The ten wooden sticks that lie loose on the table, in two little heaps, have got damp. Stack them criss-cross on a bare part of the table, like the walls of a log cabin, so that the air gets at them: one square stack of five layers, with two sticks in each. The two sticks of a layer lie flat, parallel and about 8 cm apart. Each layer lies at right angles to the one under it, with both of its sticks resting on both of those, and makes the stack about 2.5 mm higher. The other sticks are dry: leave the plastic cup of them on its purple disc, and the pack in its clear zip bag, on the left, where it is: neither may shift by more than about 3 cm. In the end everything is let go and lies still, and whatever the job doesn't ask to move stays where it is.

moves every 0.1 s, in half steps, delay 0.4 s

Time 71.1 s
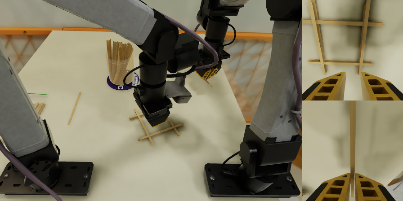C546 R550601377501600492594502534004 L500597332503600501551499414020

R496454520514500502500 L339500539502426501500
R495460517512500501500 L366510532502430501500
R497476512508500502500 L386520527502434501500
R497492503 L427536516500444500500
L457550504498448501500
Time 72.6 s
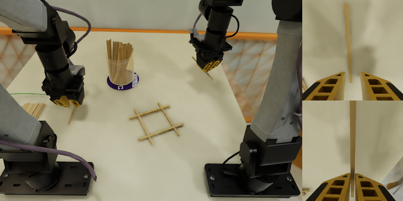C546 R550595380500600498594501534004 L446606346500600498600500500020

hold
hold
R489500482 L500500500
R476502466 L500502500
R455502427498498499500 L500506500
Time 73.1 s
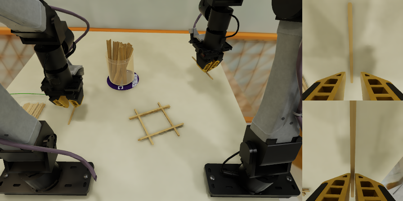C546 R550595380500600498594501534004 L445606346500600498600500502020

R430504397 L501512498
R413502375500496500500 L501516496
R409502368500498500500 L502520492
R413508369500500500500 L502520492
R418514372 L502522492
R432530389498506499500 L502520494
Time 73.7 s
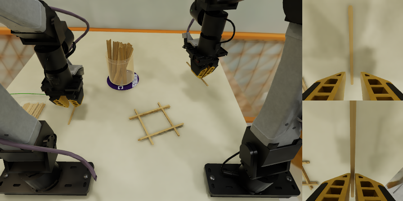C546 R540594365500600498592500538004 L445607346500600499600500502020

R443542402496508499500 L502520494
R469558435497508497500 L501518496
R489566457495506496500 L501520498
R505560476495506496500 L501514498
R510554480493502494500 L501510496
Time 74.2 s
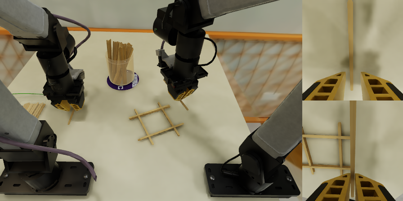C546 R522596342499600500590501544004 L445611346500600499600500502020

R510544480492500493500 L501504496
R510534480492500493500 L501504496
R510528480493500494500 L501504496
R509526482493498494500 L501504496
R509524482493498494500 L501504496
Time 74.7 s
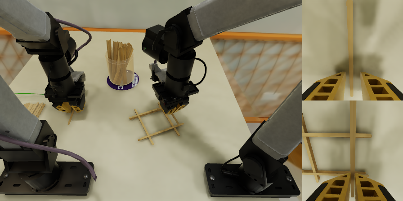C546 R519603339498600502591501541004 L445612346500600499600500502020

R509524482493498494500 L501504496
R508520486493498494500 L501504496
R505512491 L501504496
R501504496 L501504496
L501504496
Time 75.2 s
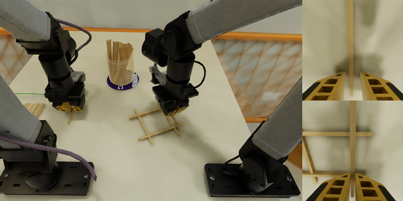C546 R520605337499600500591501541004 L445612346500600499600500502020

L501504496
L501504496
R499502498 L501504496498502499486
R497504497 L501504496498502499486
R497508497 L502504494498502499495
R499510498 L502504494
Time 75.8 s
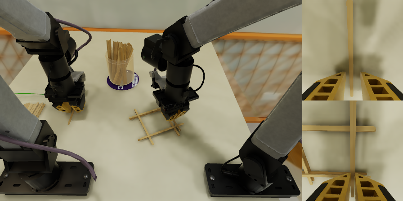C546 R520606336501600498591500542004 L445612346500600499600500502020

R499516498 L502504494
R500520500 L502504494
R501516498 L500504494
R502508499 L500504494
R500500500500502500516 L500504494
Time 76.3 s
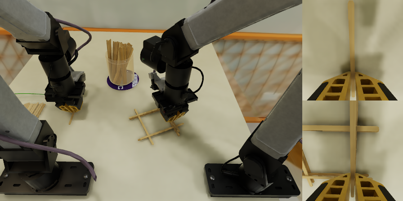C546 R519608336501600499591500542004 L445612347500600499600500502004

R500500500500500500516 L502504494
R500500500500500500508 L502504494
L500504494
L500504494
L502504494
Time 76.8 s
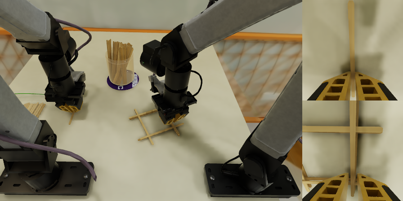C546 R519610336501600498591500542019 L445612347500600499600500502004

L499492502504502501500
L500480508512502501500
R494486505505500506500 L500468508512502501500
R491472510511500512500 L502456509510502501500
R491464510509500511500 L502438509506502500500
R493456510510500509500 L502422513506502500500
R501446511505502504500 L507410527510502501500
R503434518503504503500 L511408532513502499500
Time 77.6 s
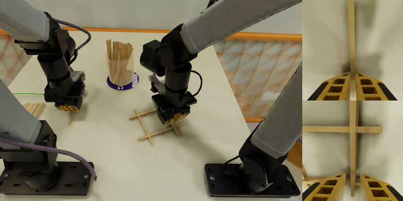C546 R519610336501600499591500542019 L445611346500600500600500502004

R508420546505508504500 L518428530510500501500
R515416565505510506500 L528446527510500501500
R532424590505512506530 L521460523510500501500
R543438604505510504530 L512468522511500499500
R555454614503510503514 L506470523511500499500
